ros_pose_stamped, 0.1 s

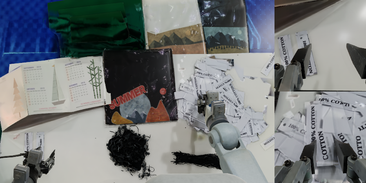R 437 -201 25, 66 6 -75, 9 -100 0, 30. L 218 409 82, 63 -14 -77, -22 -97 0, 55. Camera 102 71 1408, 25 0 -97, -1 -100 0
right_pose: {position: {x: 0.4373, y: -0.2007, z: 0.0245}, orientation: {x: -0.934, y: -0.042, z: -0.355, w: 0.016}}
right_gripper: {position: 0.0297}
left_pose: {position: {x: 0.2179, y: 0.4089, z: 0.0820}, orientation: {x: 0.934, y: -0.106, z: 0.339, w: 0.038}}
left_gripper: {position: 0.0552}

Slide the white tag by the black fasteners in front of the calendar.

right_pose: {position: {x: 0.4247, y: -0.1886, z: 0.0516}, orientation: {x: -0.931, y: -0.068, z: -0.359, w: 0.027}}
right_gripper: {position: 0.0259}
left_pose: {position: {x: 0.2348, y: 0.3567, z: 0.1002}, orientation: {x: 0.912, y: -0.227, z: 0.331, w: 0.082}}
left_gripper: {position: 0.0561}
